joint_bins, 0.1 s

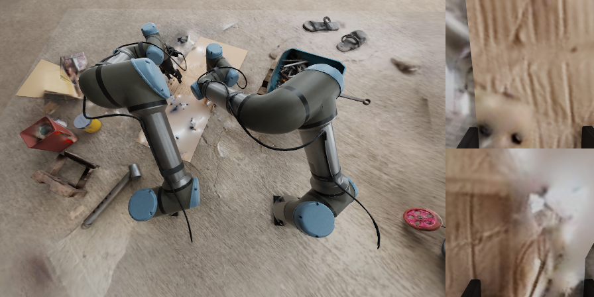R joints -48 -141 -68 -57 95 57, 669 130 5, 2 9 -100, -26 -96 -9, 88. L joints -72 -141 -63 -70 88 41, 777 408 4, -4 -8 -100, -39 -92 9, 88. Camera 70 -1 764, 30 5 -95, 8 -100 -3

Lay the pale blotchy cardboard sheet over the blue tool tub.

128 128 128 128 128 128 255 128 128 128 128 128 128 255
